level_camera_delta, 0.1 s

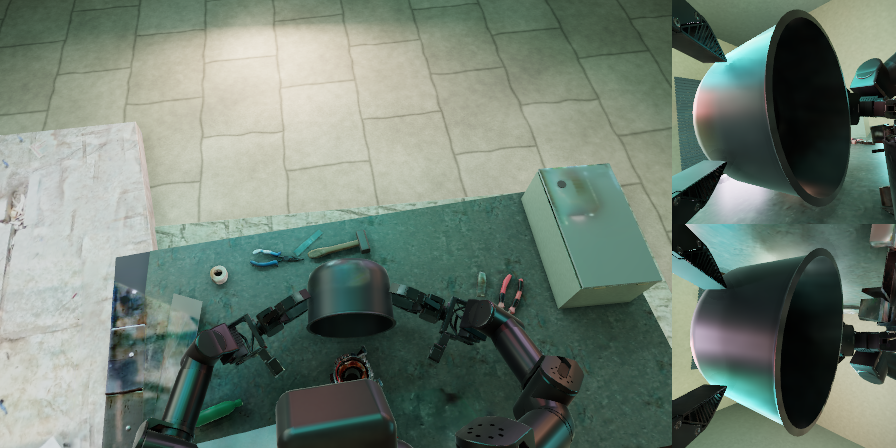R 99 1206 476, -92 -5 40, -1 -99 -14, 103. L -88 1205 465, 84 -5 54, -3 99 14, 103. Camera 1348, -2 87 49, 100 2 0

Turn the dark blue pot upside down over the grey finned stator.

R492490475515496504500 L513487475516505499499
